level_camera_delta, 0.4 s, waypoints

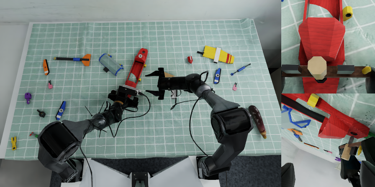R 39 820 363, -79 56 24, 1 41 -91, 65. L -63 883 334, 23 69 68, 95 1 -32, 81. Camera 928, 0 93 36, 100 0 0

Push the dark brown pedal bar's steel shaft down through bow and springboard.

R500500500500500500500 L500511501500500500496
